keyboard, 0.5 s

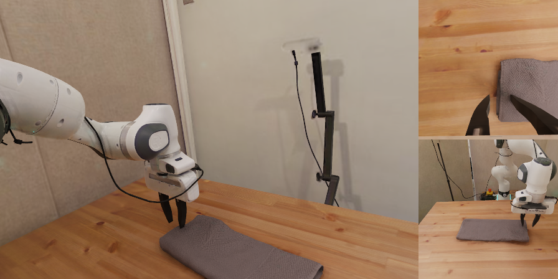R -153 444 786, 0 100 -1, 72 0 -69, 51. Camera 500, -3 27 96, 99 12 0

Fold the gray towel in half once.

> d2 f12 s2 x1
